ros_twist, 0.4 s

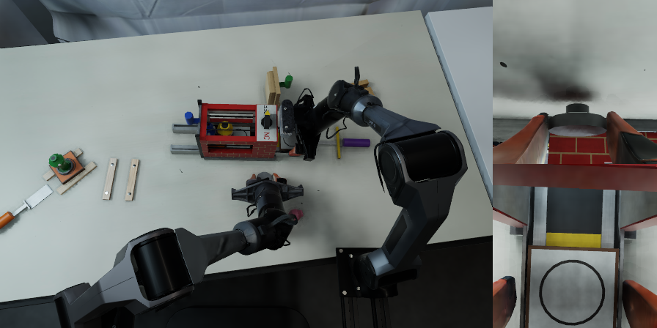R 345 -190 42, 6 34 -94, 99 -16 1, 74. L 247 -100 29, 67 -7 -74, 8 100 -2, 40. Camera 6 -2 869, 32 -7 -94, -14 -99 2

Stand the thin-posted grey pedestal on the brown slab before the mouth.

right_twist: {linear: {x: 0.000, y: 0.000, z: 0.000}, angular: {x: 0.00, y: 0.00, z: 0.00}}
right_gripper: {position: 0.073}
left_twist: {linear: {x: -0.026, y: 0.019, z: 0.088}, angular: {x: -0.42, y: 0.46, z: 0.28}}
left_gripper: {position: 0.028}
